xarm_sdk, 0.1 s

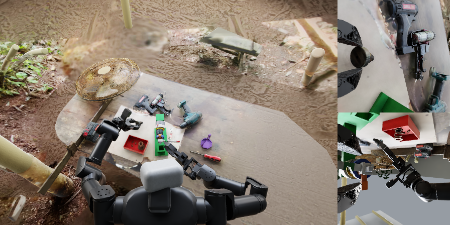R 413 -18 174, 67 75 1, -4 2 100, 56. L 641 191 44, 48 -52 -71, -73 -68 0, 44. Camera -123 -17 1357, 55 -2 -83, 0 -100 2
right.set_servo_cartesian([412.7, -18.2, 173.7, 89.6, 2.4, 138.3])
right.set_gripper_position(514)
left.set_servo_cartesian([641.2, 190.6, 43.5, 179.8, -44.7, -46.8])
left.set_gripper_position(403)

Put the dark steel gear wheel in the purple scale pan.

right.set_servo_cartesian([412.8, -18.3, 173.5, 89.6, 2.4, 138.2])
right.set_gripper_position(516)
left.set_servo_cartesian([643.4, 190.8, 80.0, 180.0, -45.3, -47.1])
left.set_gripper_position(0)
